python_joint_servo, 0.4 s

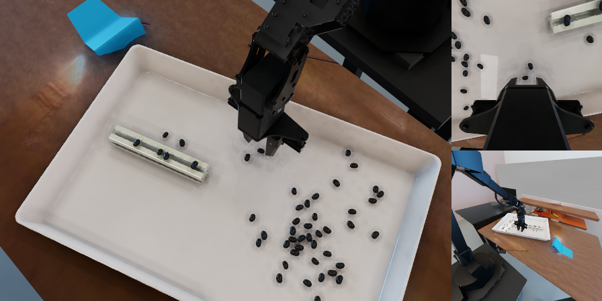R joints 6 11 26 0 53 -3, 294 28 28, 0 0 -100, 15 -99 0, 25. Camera 516 209 533, -31 -35 -89, -74 67 0
arm.servo_j([0.106, 0.191, 0.455, 0.002, 0.927, -0.050])
arm.gripper.move(0.025)

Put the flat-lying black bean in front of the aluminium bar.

arm.servo_j([0.107, 0.235, 0.466, 0.008, 0.890, -0.053])
